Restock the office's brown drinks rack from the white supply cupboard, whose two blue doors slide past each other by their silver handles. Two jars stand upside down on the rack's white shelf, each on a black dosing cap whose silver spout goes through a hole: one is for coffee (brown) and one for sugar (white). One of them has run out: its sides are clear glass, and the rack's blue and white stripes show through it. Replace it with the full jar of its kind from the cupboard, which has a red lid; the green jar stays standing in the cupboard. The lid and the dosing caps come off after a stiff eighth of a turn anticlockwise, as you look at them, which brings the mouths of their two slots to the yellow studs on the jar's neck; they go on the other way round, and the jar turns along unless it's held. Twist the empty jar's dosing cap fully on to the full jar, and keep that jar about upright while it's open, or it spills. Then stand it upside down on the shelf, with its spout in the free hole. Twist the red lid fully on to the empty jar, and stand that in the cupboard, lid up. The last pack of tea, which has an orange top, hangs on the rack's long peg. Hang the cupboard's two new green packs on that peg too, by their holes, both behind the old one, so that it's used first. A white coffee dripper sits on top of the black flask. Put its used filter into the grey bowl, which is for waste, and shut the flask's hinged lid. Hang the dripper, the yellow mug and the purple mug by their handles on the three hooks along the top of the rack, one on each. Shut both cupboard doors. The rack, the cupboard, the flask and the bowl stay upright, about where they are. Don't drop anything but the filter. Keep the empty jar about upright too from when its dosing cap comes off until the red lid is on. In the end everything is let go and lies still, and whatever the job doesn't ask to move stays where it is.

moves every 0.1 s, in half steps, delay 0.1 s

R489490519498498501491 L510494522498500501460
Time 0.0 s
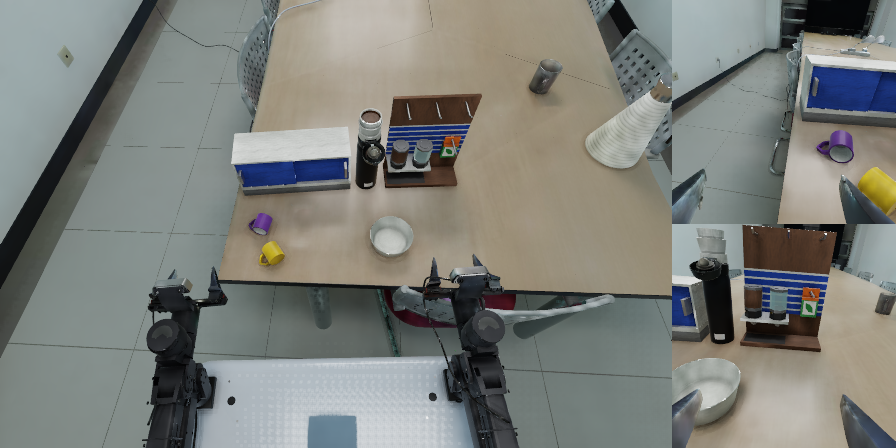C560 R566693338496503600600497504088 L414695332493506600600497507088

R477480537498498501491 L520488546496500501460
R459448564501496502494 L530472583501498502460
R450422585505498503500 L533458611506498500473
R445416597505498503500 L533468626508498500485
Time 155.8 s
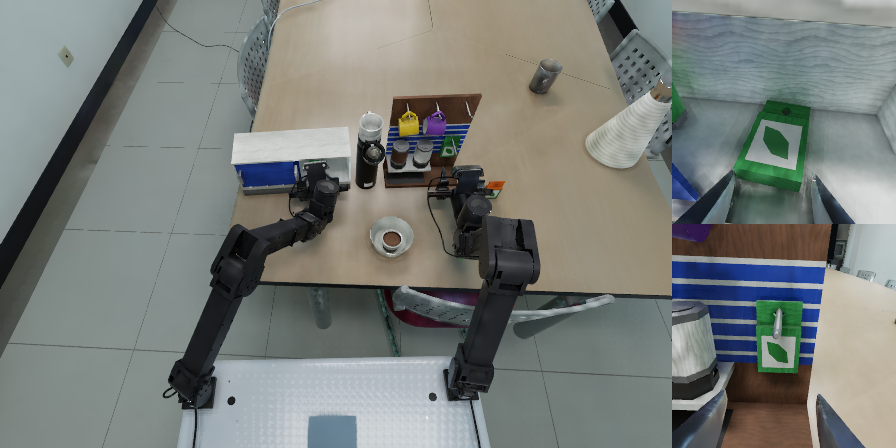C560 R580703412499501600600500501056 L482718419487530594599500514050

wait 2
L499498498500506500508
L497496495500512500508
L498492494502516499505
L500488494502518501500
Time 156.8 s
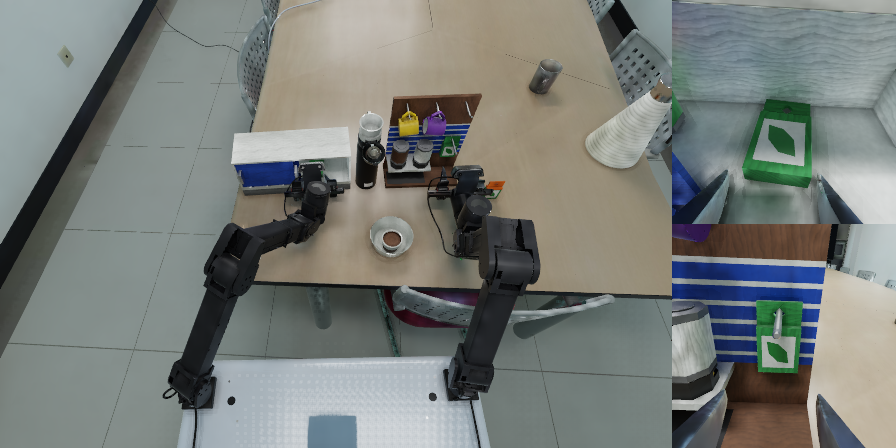C560 R580703412499501600600500501056 L480718419495530595600499505057

L505500511
L502494508
L503494505
L503494505
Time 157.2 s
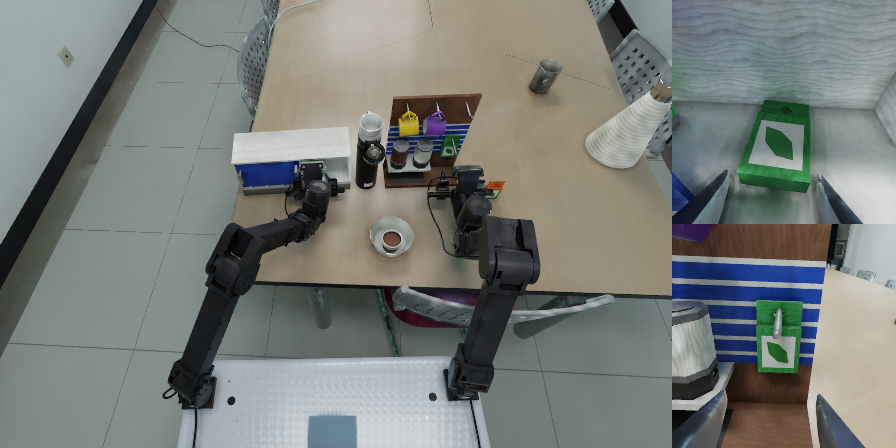C560 R580703412499501600600500501056 L481719420495531595600499506057

L502494506
L503494505
L503494505
L503494505
L502494506508504500500
L502492506513504501500
L502492506517504502500
L501494504519504503500
L501496502513504503500
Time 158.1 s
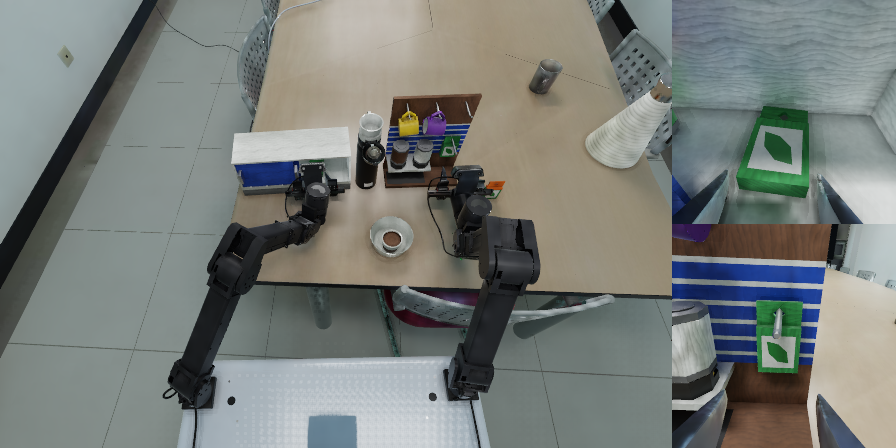C560 R580703412499501600600500501056 L481718421496522597600499505057

L502496501507502502500
L502498499
hold
hold
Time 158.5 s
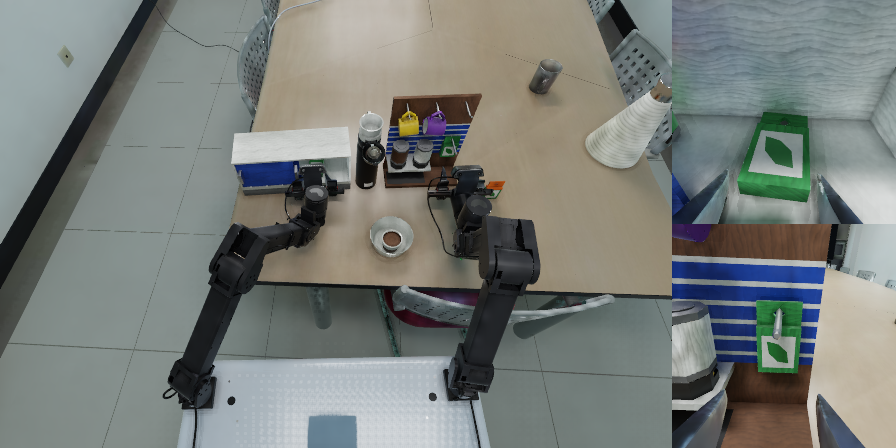C560 R580703412499501600600500501056 L481718421496520598600499504057

L502500499500502500472
L502500499500502500472
L502500499500502500484
L502500499500502500487
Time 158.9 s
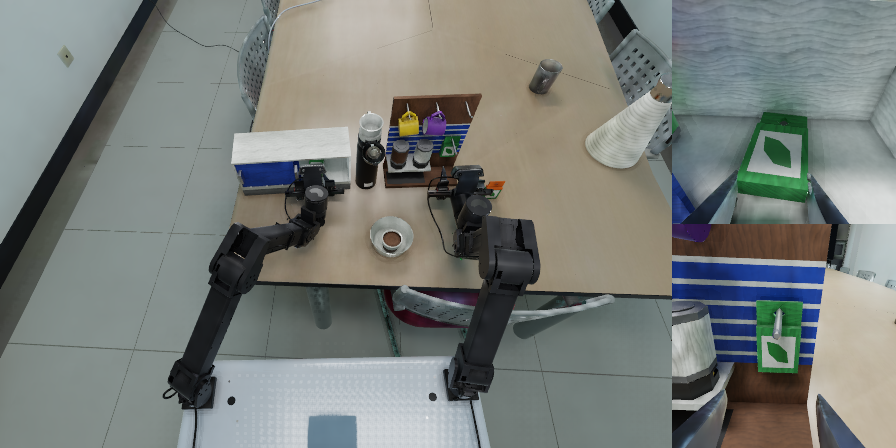C560 R580703412499501600600500501056 L481718421496519598600500504044

L502500499500502500487
L502500499500500500487
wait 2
L500494494
L501488487
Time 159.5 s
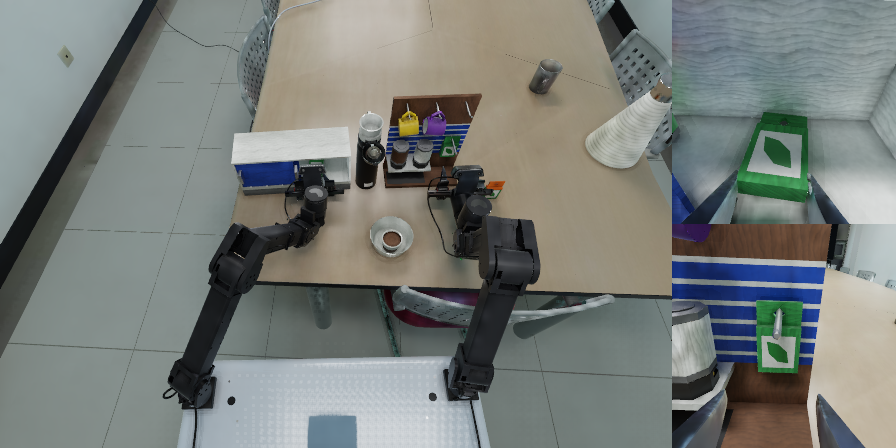C560 R580703412499501600600500501056 L481718421496519598600500504044

L504486451
L508484417
L513480399
L513478399
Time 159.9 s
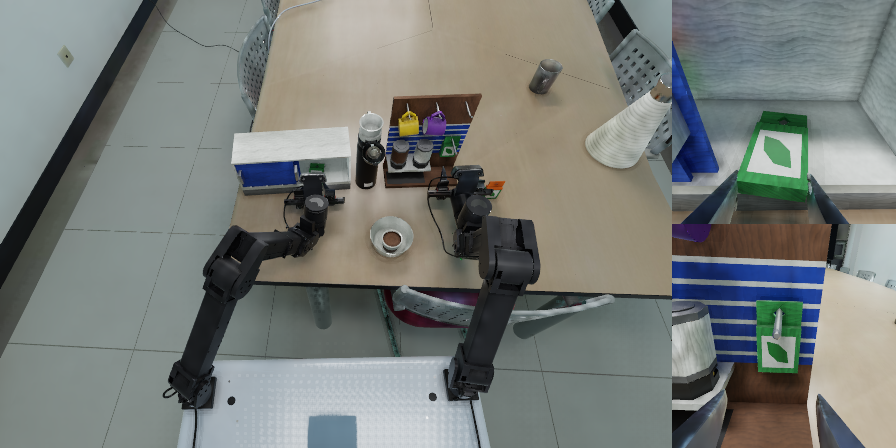C560 R580703412499501600600500501056 L482717407498522598600502502044

L509476400503498495490
L507476401503498495490
L523490391498504494490
L535504381495510495490
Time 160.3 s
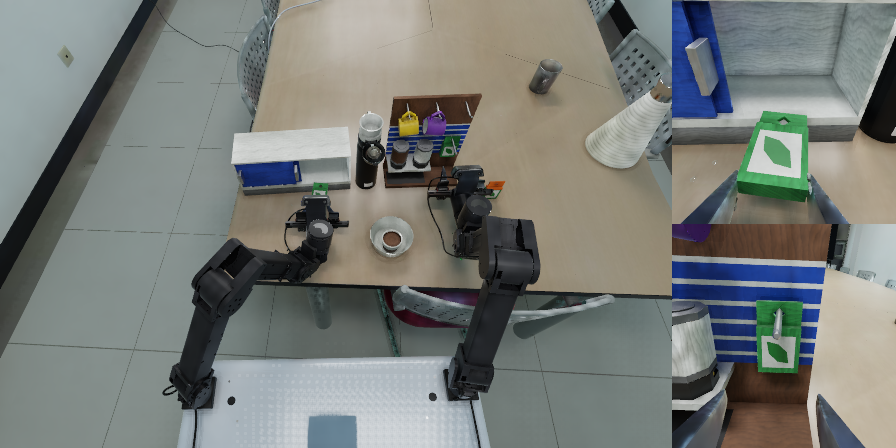C560 R580703412499501600600500501056 L485715387500523597600503500044

L544512375493514496490
L544512373493516496490
L540518382493514496490
L536524393491510496490
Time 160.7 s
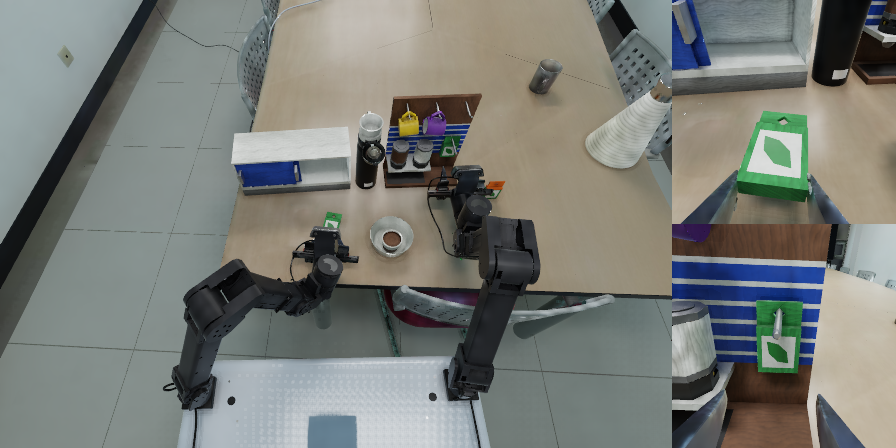C560 R580703412499501600600500501056 L495719363513528595599502486044

L517540438495504497490
L502552475
L492540500501494498490
L494520502501496498490
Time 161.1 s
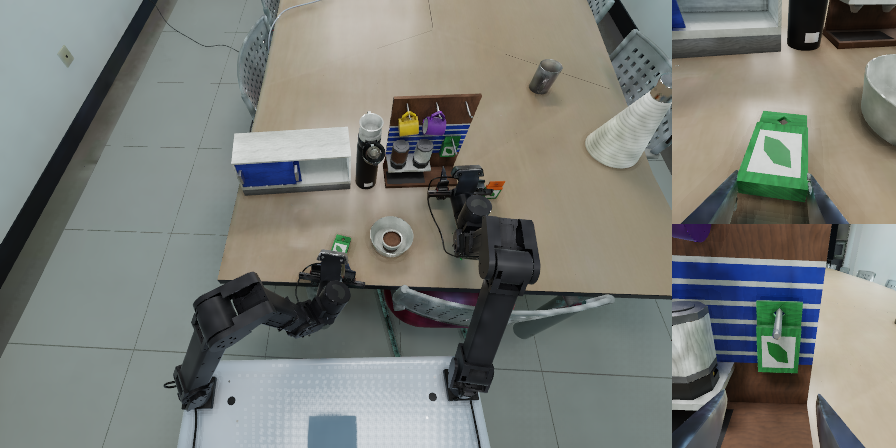C560 R580703412499501600600500501056 L497727354516531594599501483044

L495504503
L494504502
L496504501
L496504501
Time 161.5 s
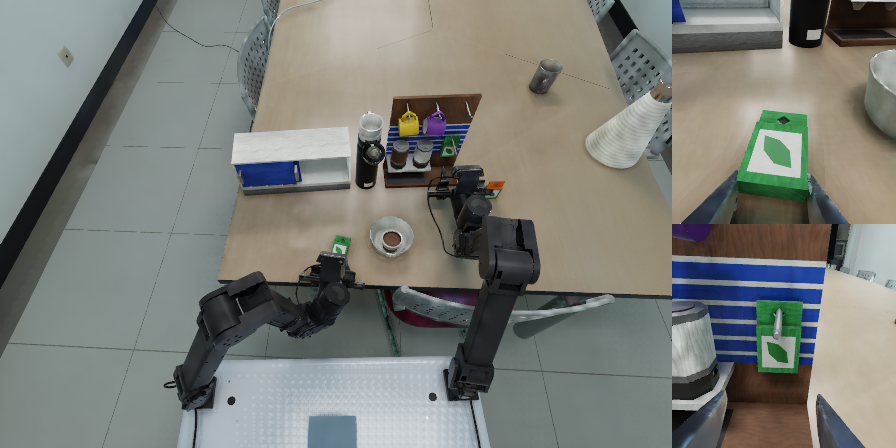C560 R580703412499501600600500501056 L497727354516530594599500483044

L496502501
L496502501
L496504501
L496502501
L496502501
L496502501
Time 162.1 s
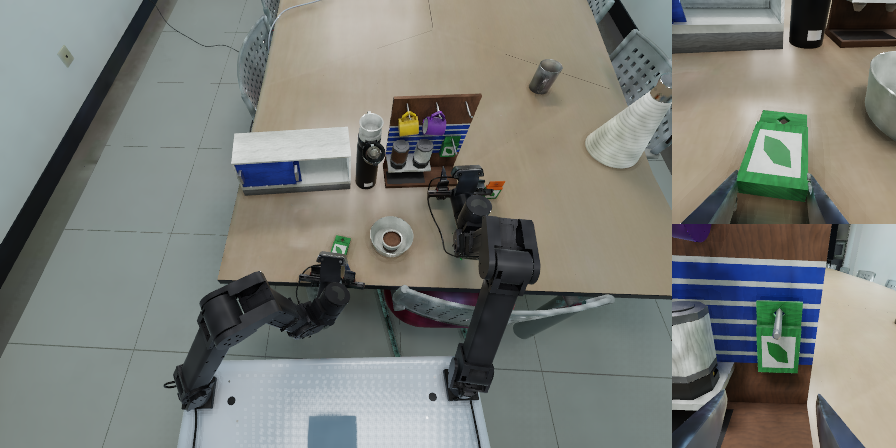C560 R580703412499501600600500501056 L497727355515530594599500484044

L496502501
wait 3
R500500500500500500506 L499502498500498500515
R500500500500500500506 L499502498500498500515
L500500500500500500511
L504494501
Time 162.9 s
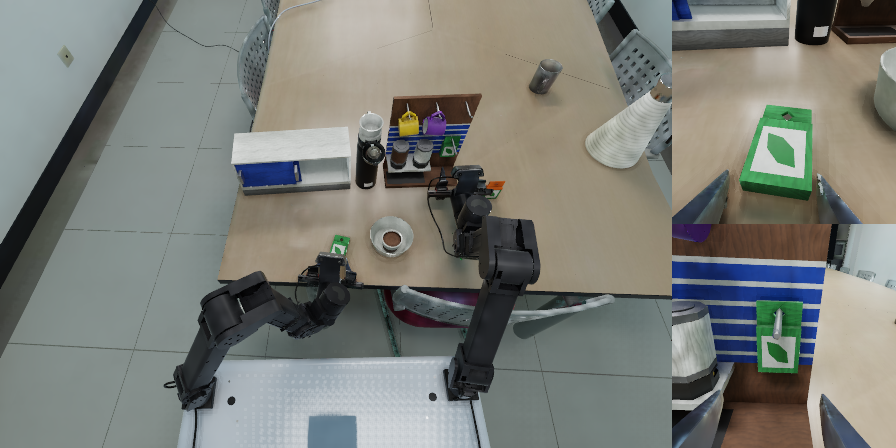C560 R580703412499501600600500501061 L496728354513531594599501486057

L506494500
L506496498
R478502487488502501500 L501480489
R456506474476504502500 L498464478
R418510455456506505500 L475450461499498498500
R399522437440510507500 L450448451
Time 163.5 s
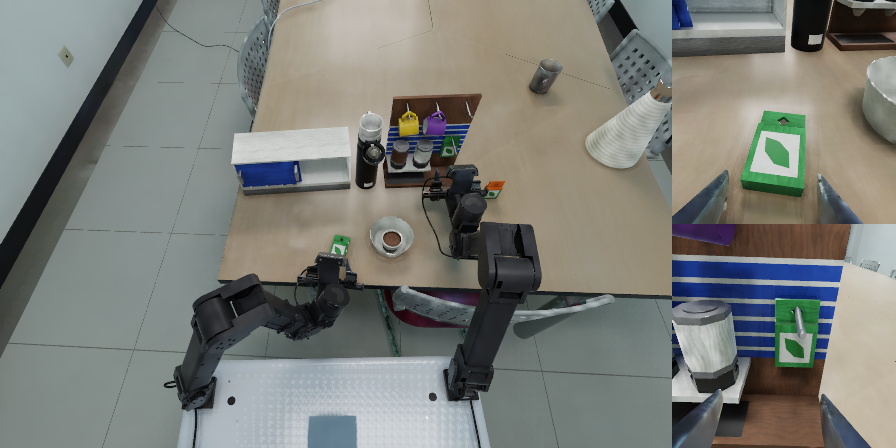C560 R572702407499513599600502500061 L495723351515530594599499484057

R388528428430512508500 L415456460501492502500
R391536423425514507500 L394468472502492501500
R397538419423514505500 L383474512503492503500
R396536415425514505500 L388470547504494501500
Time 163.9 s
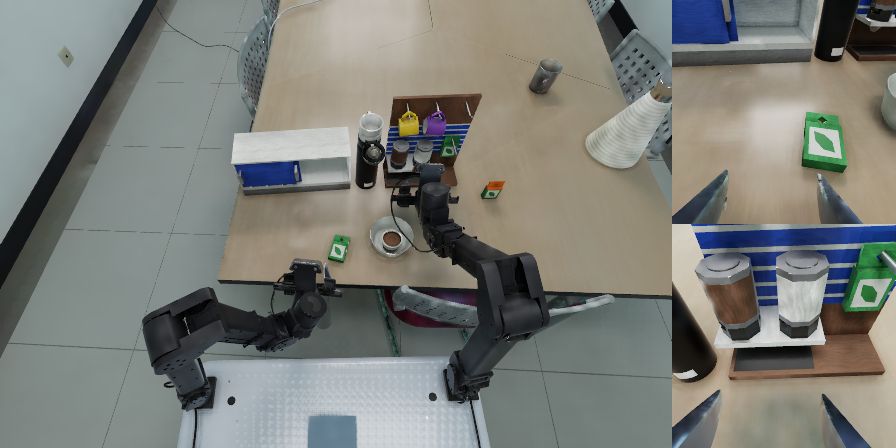C560 R548703395502552585600506495061 L477715346510530595599500489057

R397534413425514505500 L401470573506496500500
R396532411425516505500 L411472581
R398534409424516503500 L423474592504502501500
R399530404424514503500 L431474600504502501500
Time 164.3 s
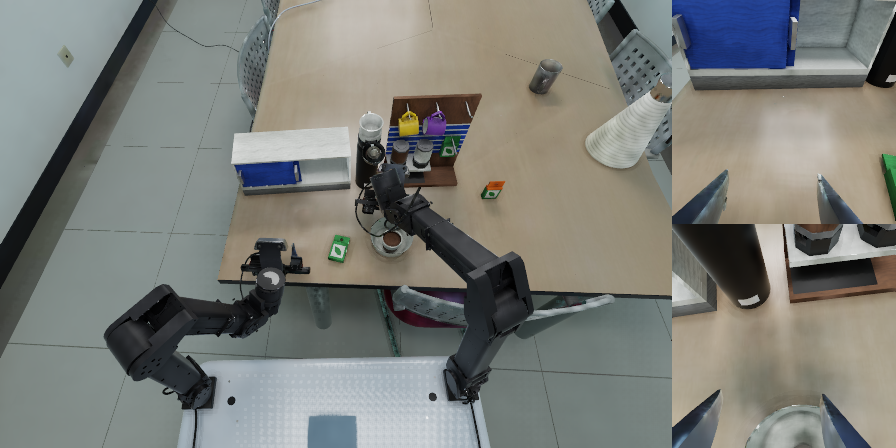C560 R525705381502583556599506486061 L457710362506528596600499495057

R398526402424514503500 L439476609505502503500
R396524403424512503500 L442480610
R409532410432512501500 L455488590
R423538417438510501500 L468494568499504502500
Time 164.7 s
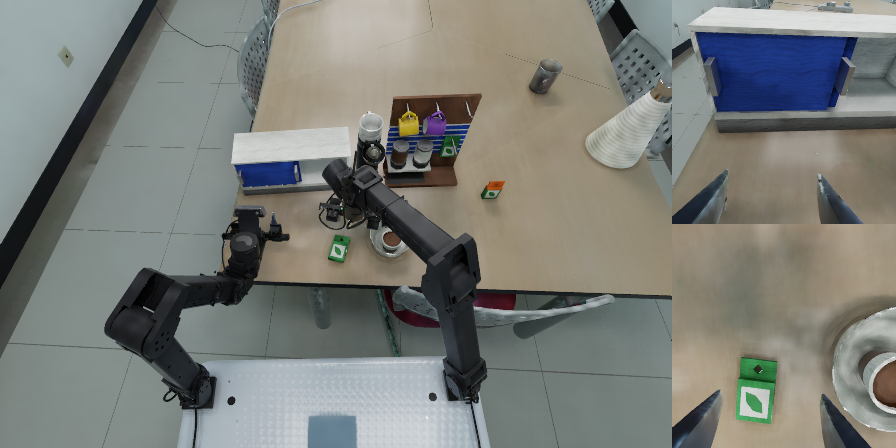C560 R503709367500599517598504479061 L444706382504525597600499496057

R463546445460508498500 L488502534
R494552469480504495500 L499504511
R509534487493502496500 L504504501
R507516496 L504502501
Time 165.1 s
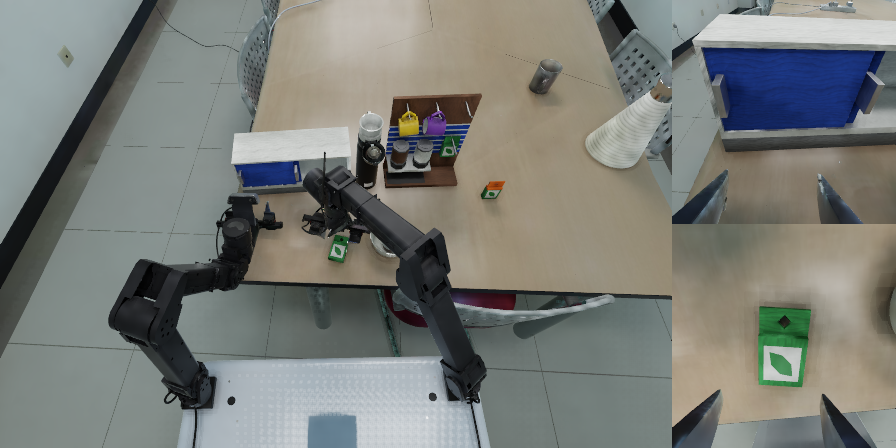C560 R497717360500600501597500476061 L442706386505526597600499495057

R506502498 L504502501
R507500496 L504502501
R507500494
R507500494
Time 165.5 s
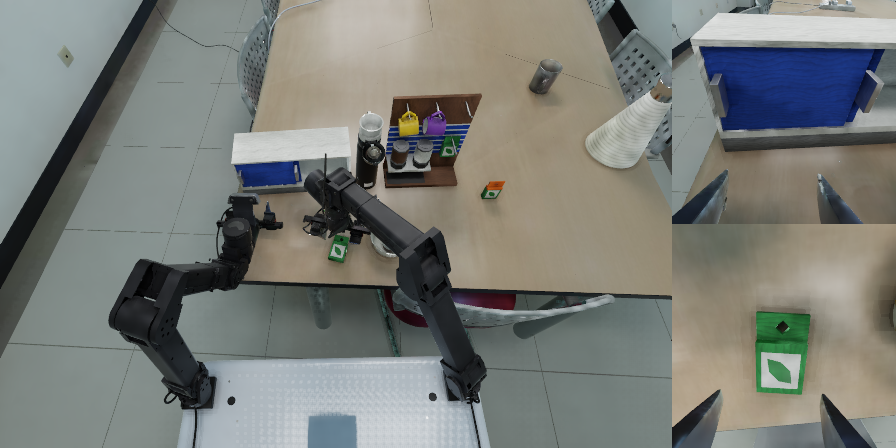C560 R497717361500600501597500475061 L443706386505526596600500495057

R507500496
R506500498
hold
hold
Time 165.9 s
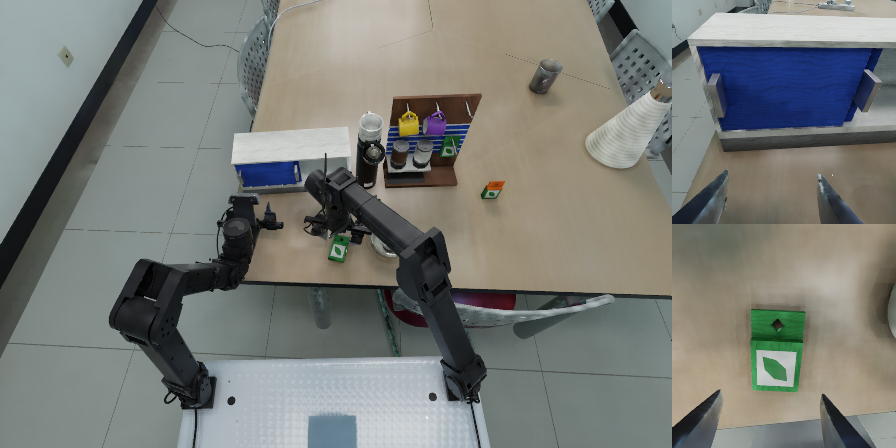C560 R498717360501600500597499475061 L443706386505526596600500494057

hold
hold
R498512499
R498522499
R498540499
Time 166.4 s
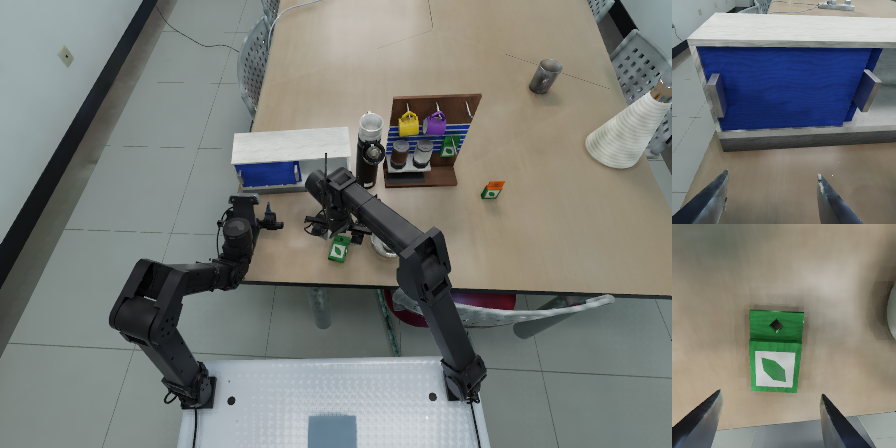C560 R498718360501600500597499475061 L443706386505526596600500494057

R496550499500502500500
R496550499
R494548502
R494538502
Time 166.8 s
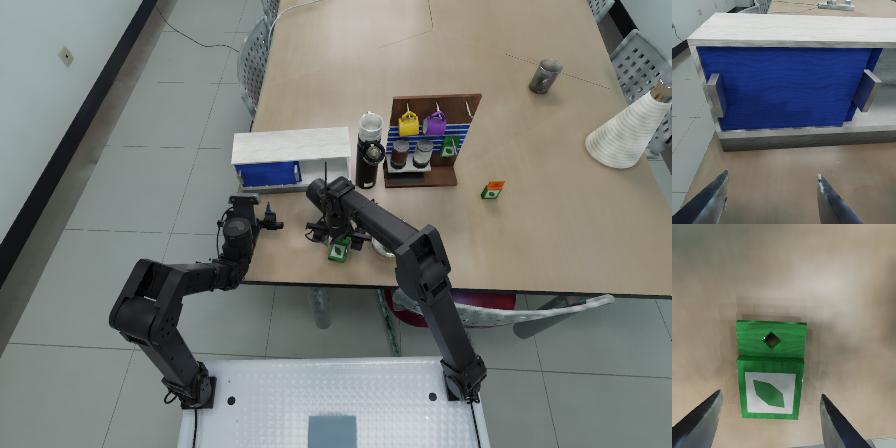C560 R498727360502600499597498474061 L443706386505526596600500494057

R496530501
R498516501
R498510501
R498504501
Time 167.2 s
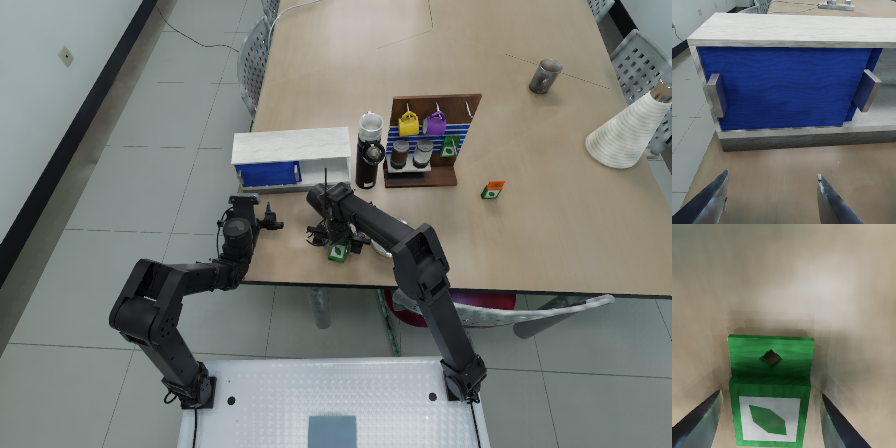C560 R498730360501600500597499474061 L443706386505526596600500494057

R499504498
R499504498
R499504498
hold
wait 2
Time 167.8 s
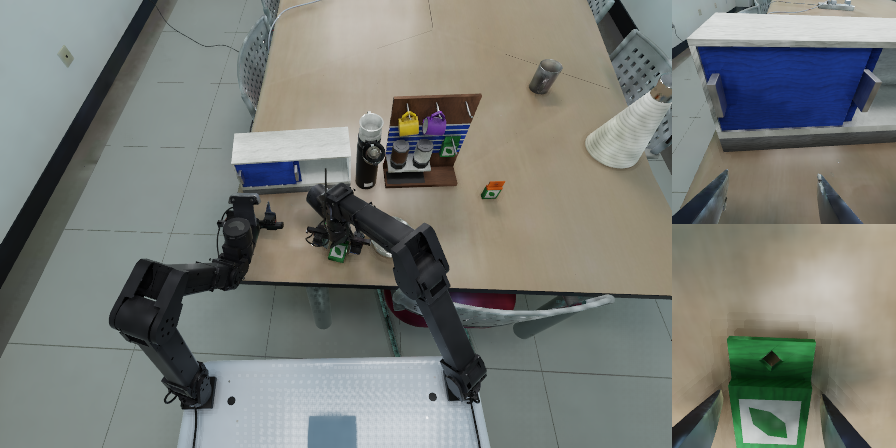C560 R498730360501600500597499474061 L443706386505526596600500494057

hold
R500500500500500500469
R500500500500500500469
R500500500500500500480
R500500500500500500488
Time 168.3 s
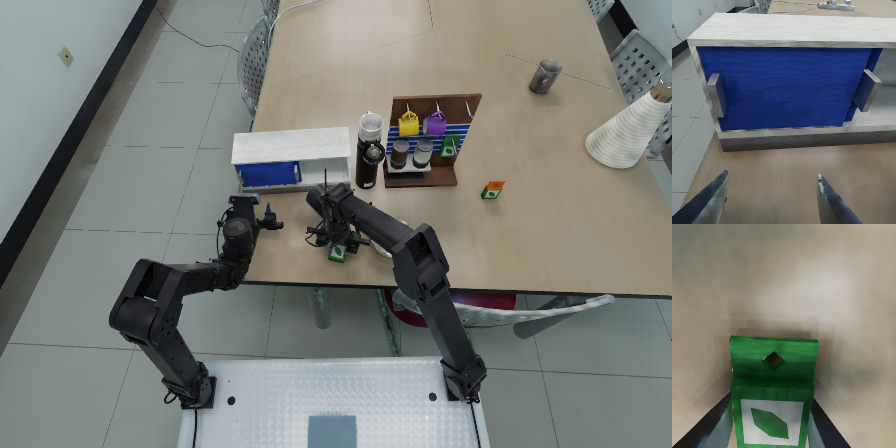C560 R498730360501600500597499474044 L443706386505526596600500494057

R500500500500500500488
R500500500500500500488
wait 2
R500486500
R500470500
R506442500506500500490
R514424498514498498490
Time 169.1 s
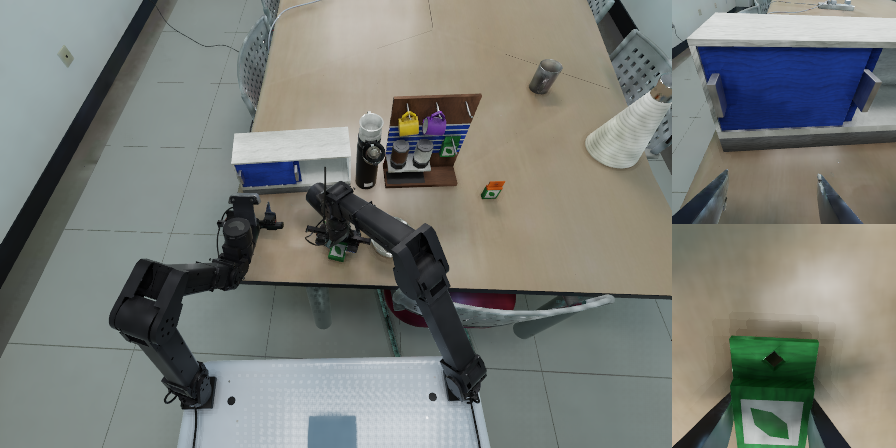C560 R498727359501600500597499474044 L443706386505526596600500494057

R539414500542494495490
R562418500563492490490
R579426519576490491490 L526496520506492498500
R584430538580490492490 L554494542510486499500
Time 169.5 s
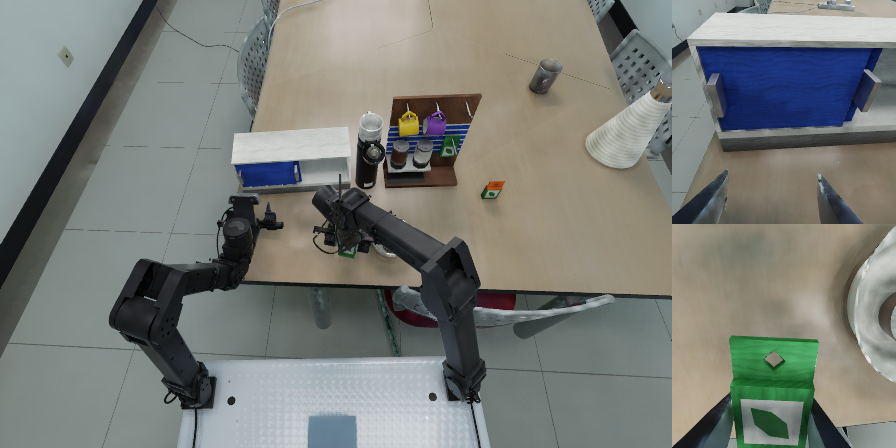C560 R508713357505595530598502479044 L445706388505526597600500495057

R599442555580490492490 L569490552514482498500
R609448569579490492490 L563484554516478498500
R616452580576492491490 L533488531512482497500
R616450582576490491490 L505492511506490498500
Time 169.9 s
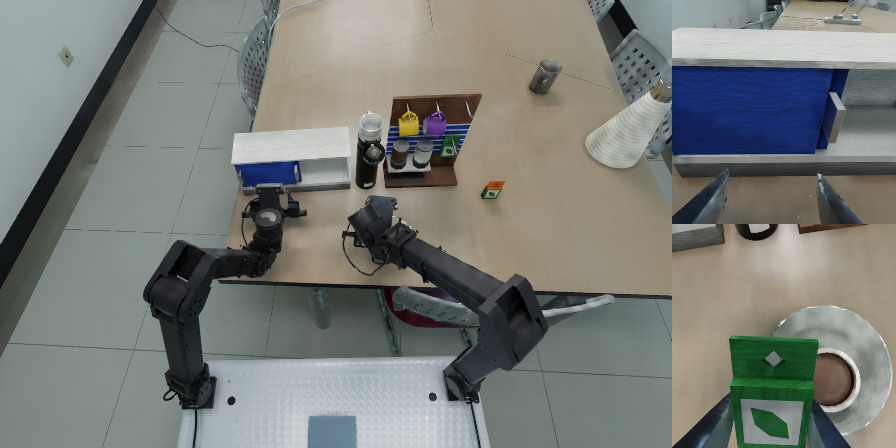C560 R529707365505573568599505487044 L458706397497519598600501503057

R614452582572490492490 L487492530503494497500
R610454583570488492490 L488492559
R604460585564488492490 L490496565
R604464585560488493490 L494502557
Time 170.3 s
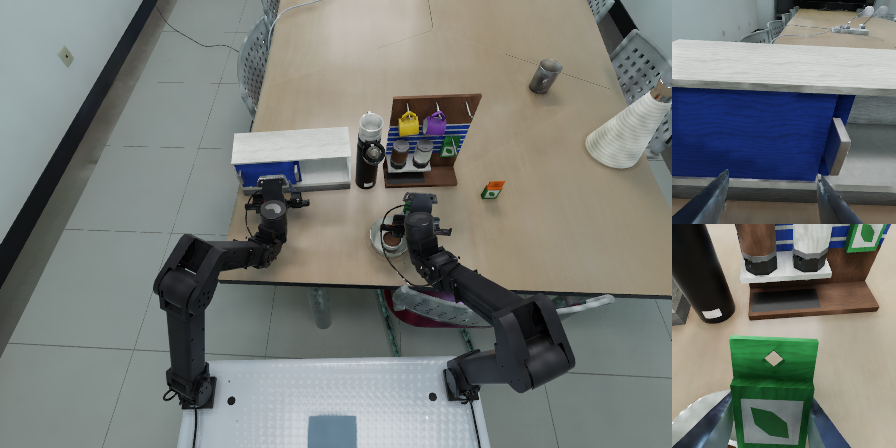C560 R552705379505543590600504493044 L456704405493517598600500507057

R604470583556488492490 L498502533
R603470581556488492490 L499502513
R597468580554490492490 L519500503
R591466580552490493490 L538498503
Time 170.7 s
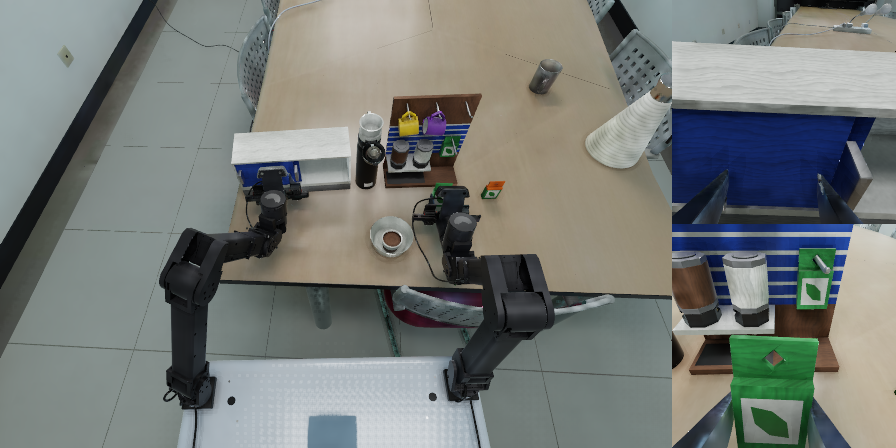C560 R573706394502517599600503498044 L457705410494517598600500506057

R553464577537492492490 L571498502
R519468574523494494490 L592498505
R498472554514496496490 L611498504
R498484532508498498490 L610500503
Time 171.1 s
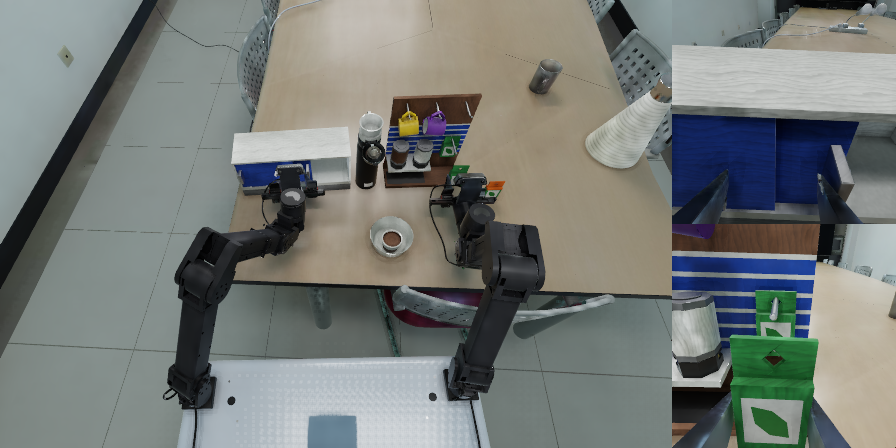C560 R581703408500502600600501500044 L472704411493517598600501507057

R499490521 L606498504
R500490523 L604498504
R501488518 L587498502
R502488514 L570500500
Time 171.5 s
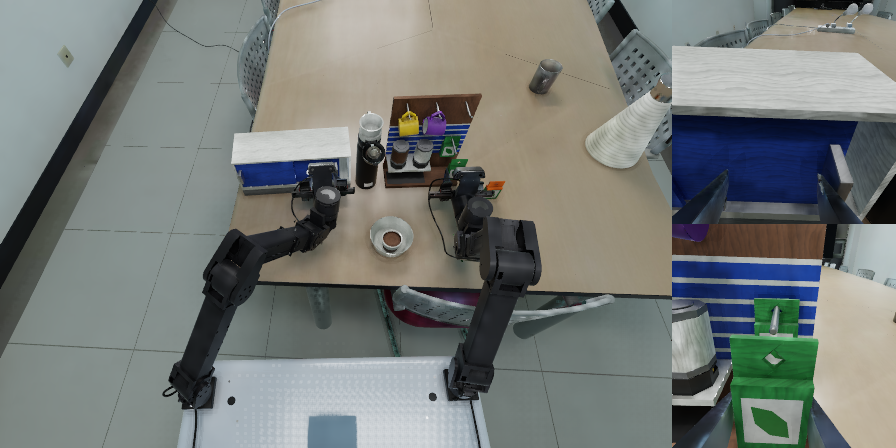C560 R581703411499502600600501501044 L491704412493517598600501507057

R500488508 L546500501
R501490504 L533500500
R501490502 L531500498499508496500
R502488501 L528500497499510496500
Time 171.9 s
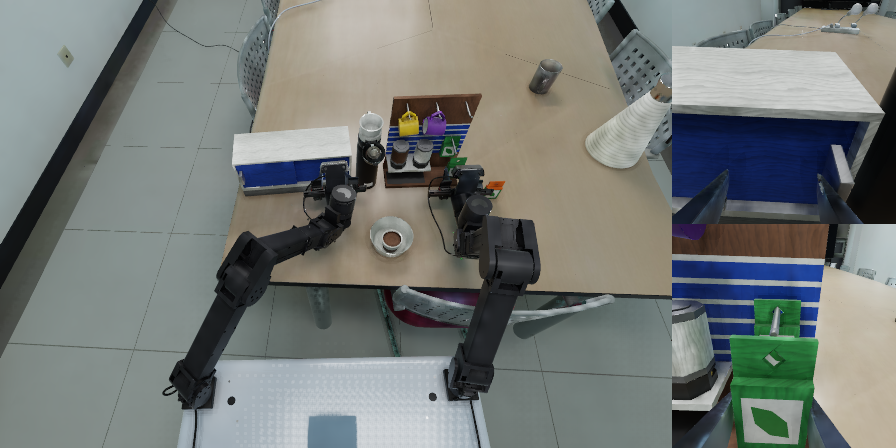C560 R581703412499502600600501501044 L494704413489517598599502511057

R502488501 L510500489499510496500
R502488501 L490500484499510498500
R502488501 L491496488501508498500
R502490501 L491480498505502495500
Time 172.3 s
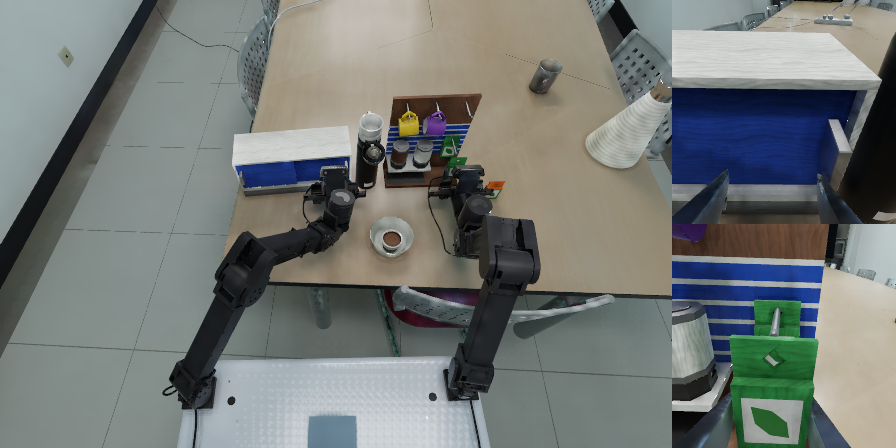C560 R581703412499501600600501501044 L494707410494519598600502506057

R502494501 L495480472505500495500
L495486441
L500484452
L501480481505498495500
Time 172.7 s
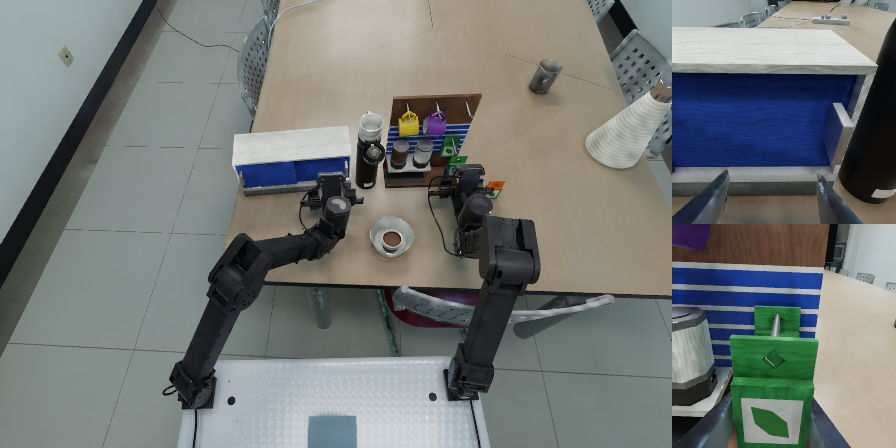C560 R581702412499500600600500501044 L495707403495519598600502504057

L494484500503496497500
L490486501
L492486500
L494488500
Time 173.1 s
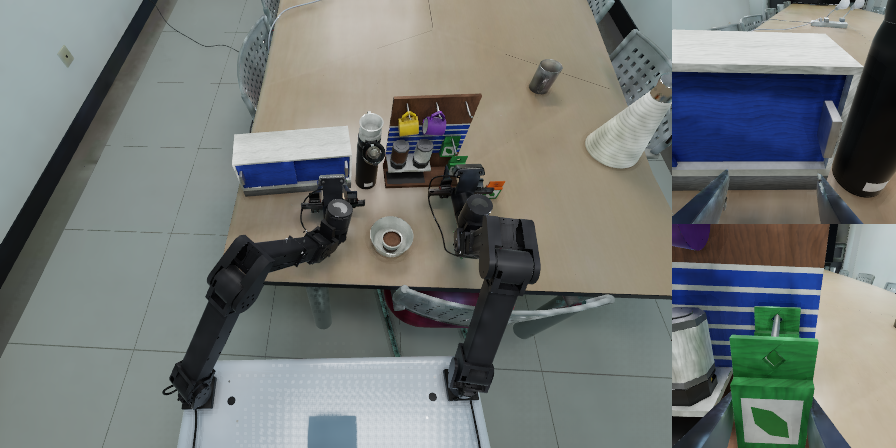C560 R581702412499500600600500501044 L494706403495518598600501505057

L494490502
L496496501
hold
hold
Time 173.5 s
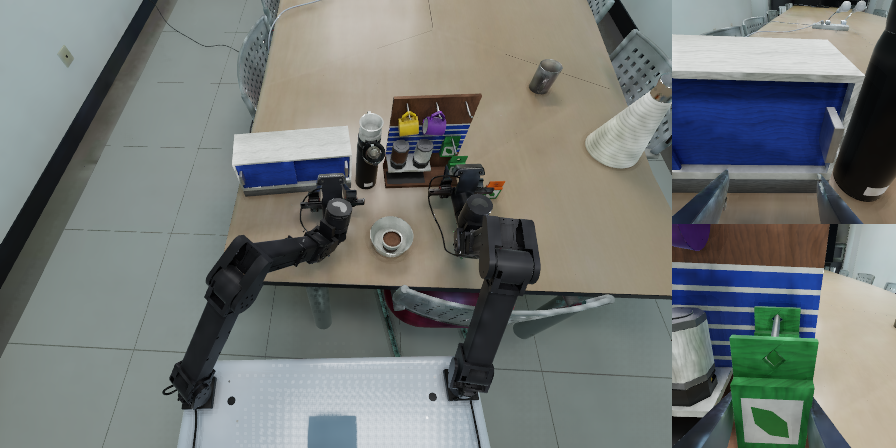C560 R581702412499500600600500501044 L493705403494517598600501506057

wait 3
R499500502
R498500507
R497502511
R496504516
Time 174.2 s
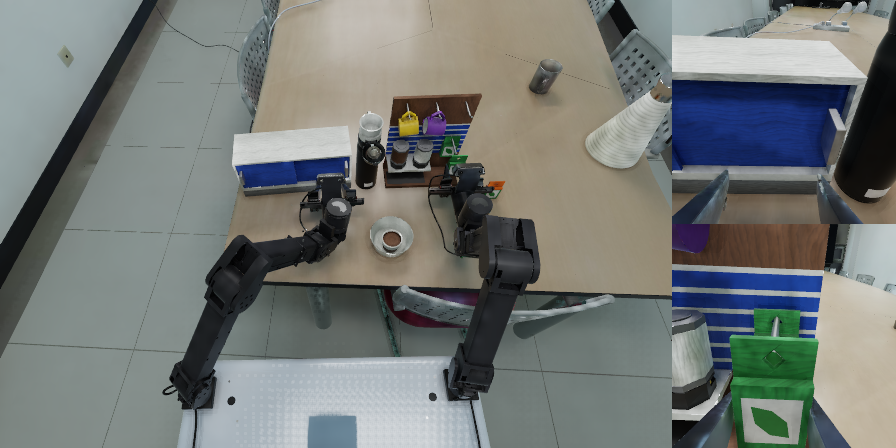C560 R581701414499499600600500501044 L493705403494517598600501506057

R495506514
R495506514
R497504513
R497504513
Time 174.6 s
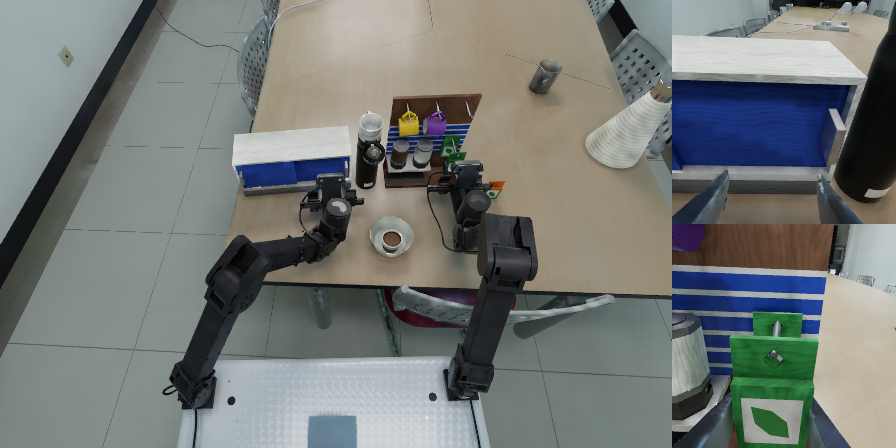C560 R580702416499499600600500501044 L493705403494517598600501506057

R497506513
R497506513
R499504513
R497502513
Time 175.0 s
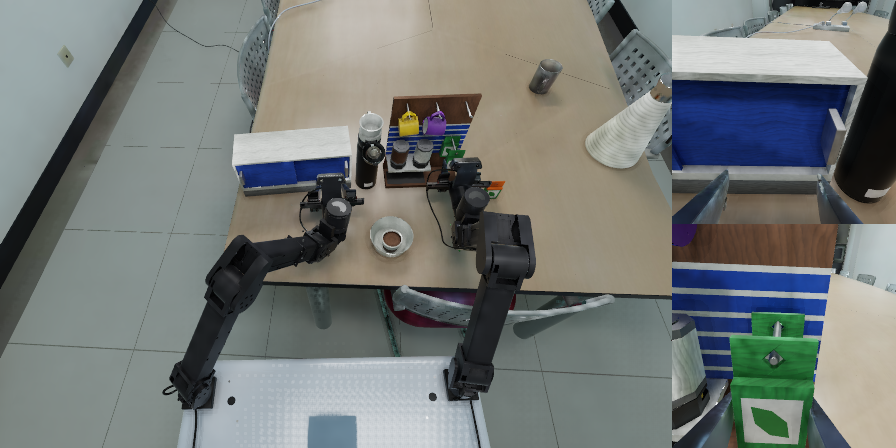C560 R580702418499500600600500501044 L493705403494517598600501506057

R498502515
R499500513
R497500513
R498502515
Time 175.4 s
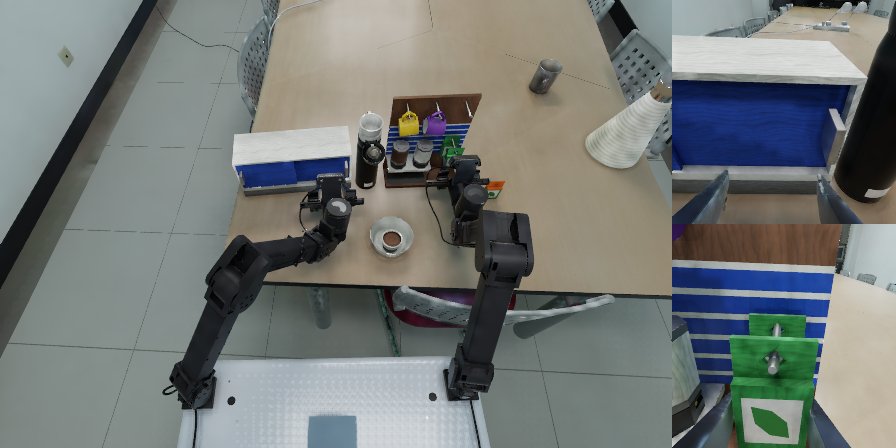C560 R580703421499500600600500501044 L493705403494517598600501506057

R498502515
R497500513
R498502515
R499502513
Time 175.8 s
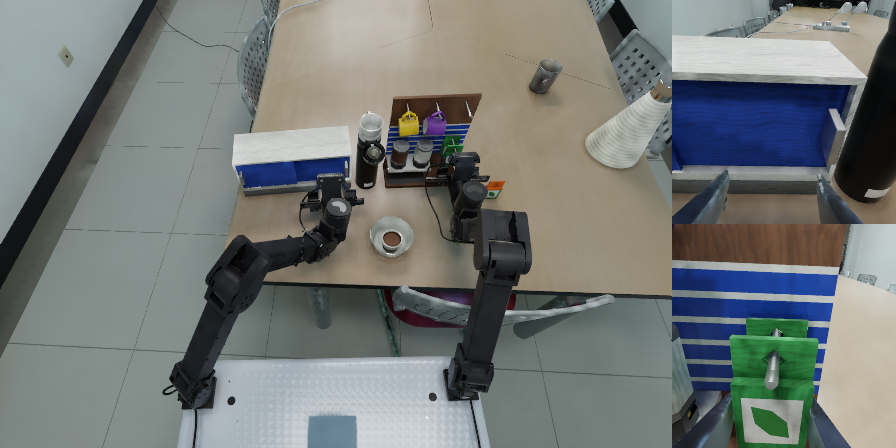C560 R580703424499499600600500501044 L493705403494517598600501506057

R497502513
R498502515
R497502513
R499502511
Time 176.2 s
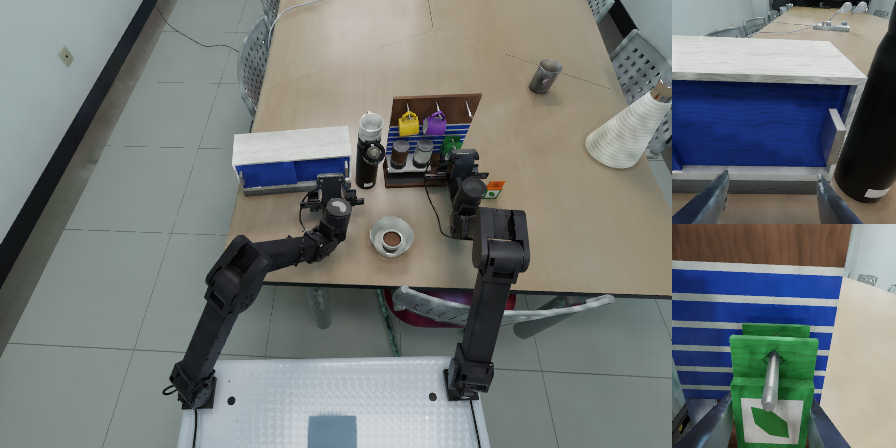C560 R580703426499499600600500501044 L493705403494517598600501506057

R499502511
R498502507
R499502502
hold
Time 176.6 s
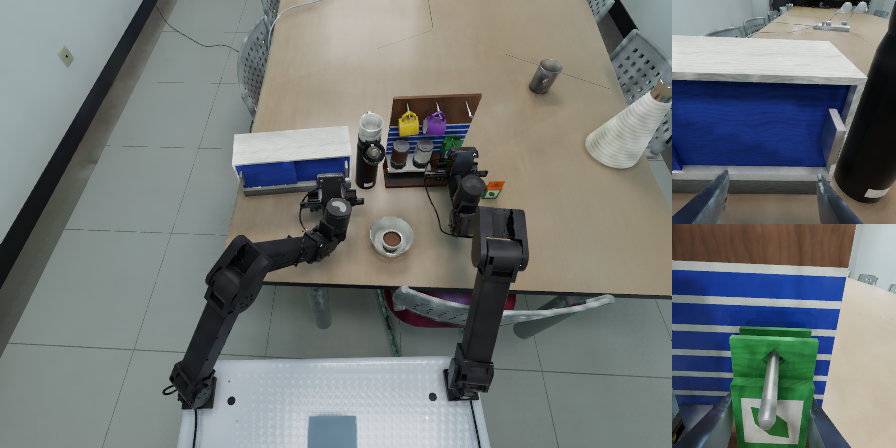C560 R580703427499499600600500501044 L493705403494517598600501506057

hold
hold
hold
hold
hold
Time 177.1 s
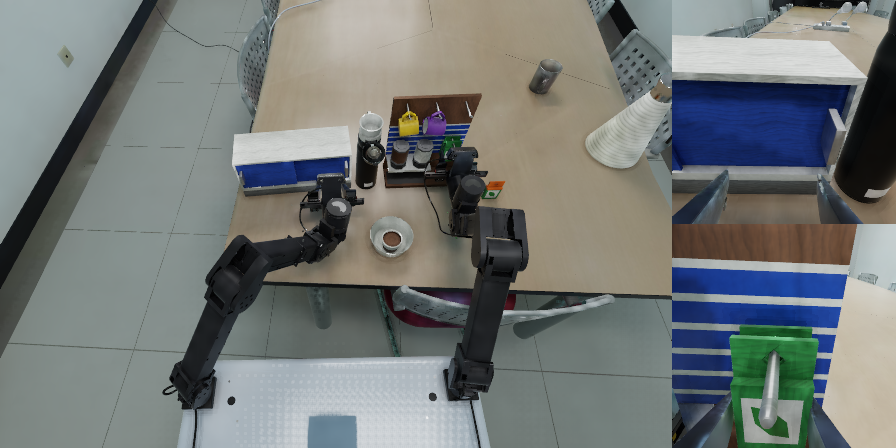C560 R580703427499500600600500501044 L493705403494517598600501506057

hold
R500500500500500500514 L478496487
R500500500500500500514 L456492472498502501500
R500500500500500500511 L422482454498504499500
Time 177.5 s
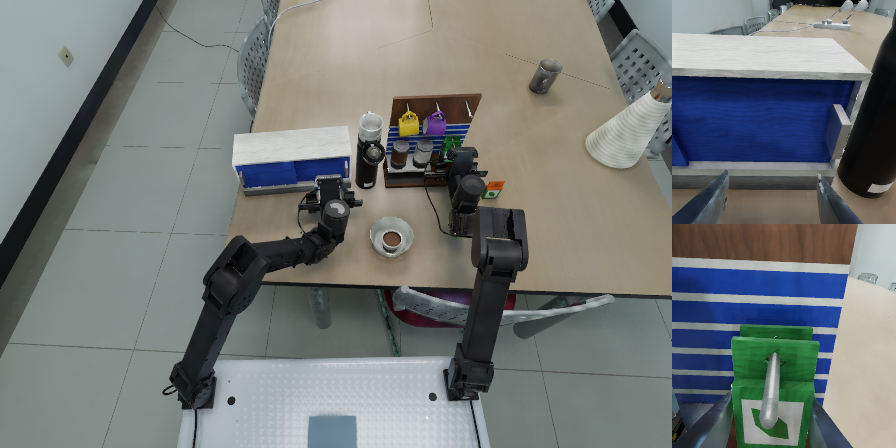C560 R580703427499500600600500501055 L489705400493518598600501506057

L400478441498506499500
R499500482 L390476435499506498500
R501502465 L392476435499506498500
R502498435 L392478435498508501500
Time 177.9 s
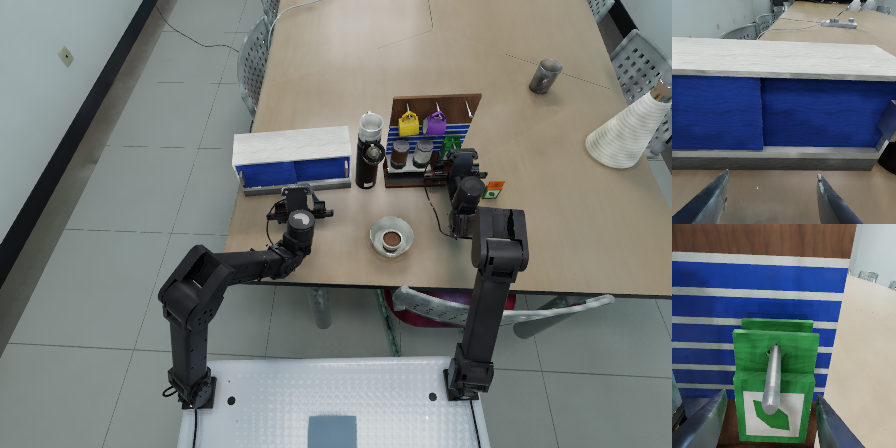C560 R580705424499502600600500501056 L468700388495520598600499505057

R505490414 L394480432496508501500
R531500413500498500500 L394482432496508501500
R562514420496498499500 L394484432497508503500
R588530426489498499500 L394488432495510503500
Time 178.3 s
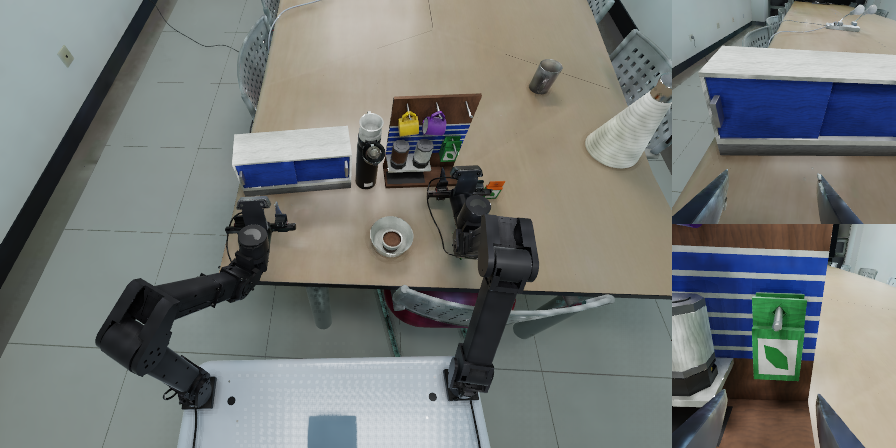C560 R585706409499504600600501501056 L445694375498520598600498502057

R591538429487498497500 L394490432493510504500
R592540431487496497500 L396492432491510504500
R589544429485494498500 L398494431489510505500
R580544442485494500500 L399496429489510505500
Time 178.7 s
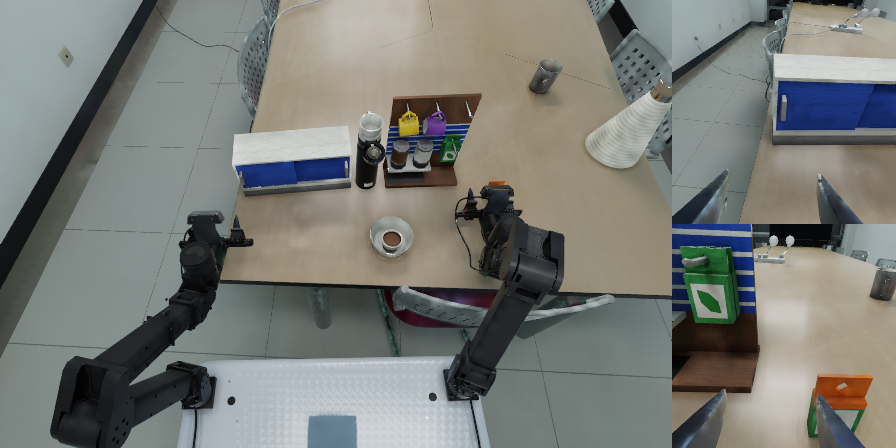C560 R604713396500512599600500500056 L422688362500521598600498500057

R571544457487494499500 L399498429489512505500
R538536494492494500500 L423504443488512503500
R506532523494494502500 L447508456490514501500
R490518523 L480508478492512500500
